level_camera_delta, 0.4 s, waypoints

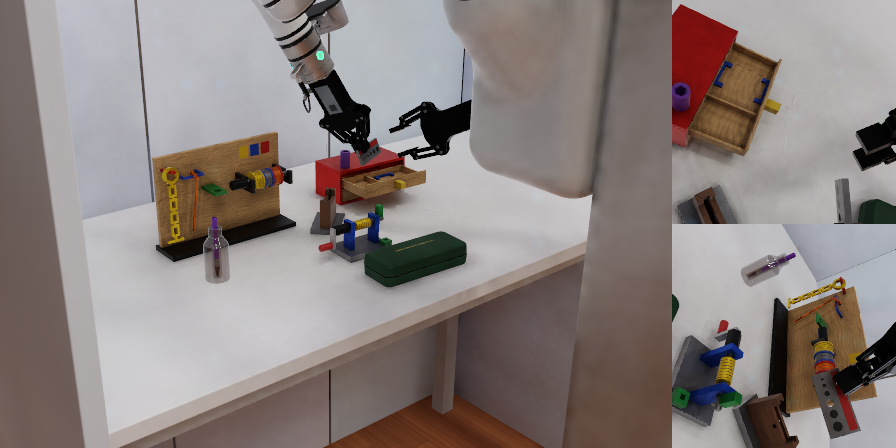R 109 416 1343, -87 43 23, -34 -87 35, 35. L 40 414 1307, 47 87 15, 76 -31 -57, 5. Camera 578, 0 39 92, 100 0 0

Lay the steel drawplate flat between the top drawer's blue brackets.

R504495490516490502501 L500500500500500500495
